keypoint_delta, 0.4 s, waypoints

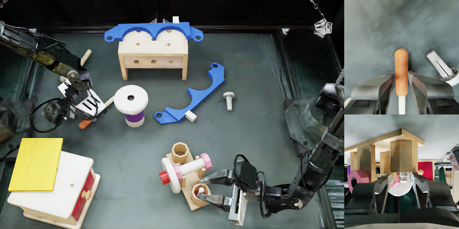R 91 791 301, -91 35 23, -24 -1 -97, 32. L -225 839 542, -1 100 -2, -76 0 64, 20. Camera 857, 2 84 55, 100 -2 0

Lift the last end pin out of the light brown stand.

R500500499493501469509501530 L500500500485500513515500487
